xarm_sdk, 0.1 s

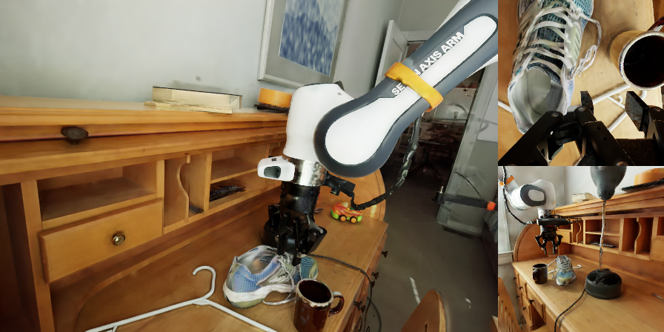R 524 23 148, 1 0 -100, -95 32 -1, 37. Camera 365 470 456, 51 -82 -26, -83 -55 10
arm.set_servo_cartesian([523.9, 23.3, 147.6, -179.6, 0.3, -108.9])
arm.set_gripper_position(384)

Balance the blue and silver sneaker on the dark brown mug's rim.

arm.set_servo_cartesian([546.2, 22.4, 146.8, -179.6, 0.3, -107.4])
arm.set_gripper_position(390)
